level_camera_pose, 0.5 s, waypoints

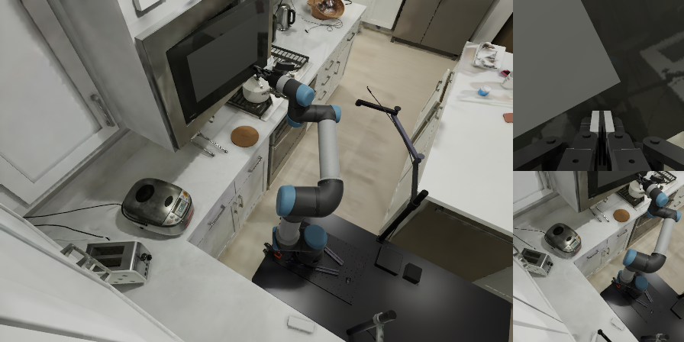R 2 791 1096, -68 9 73, 68 45 58, 1. Camera 1434, 0 82 57, 100 0 0
R500698524432509573568545558001

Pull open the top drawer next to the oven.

R498698533428509569563551559000
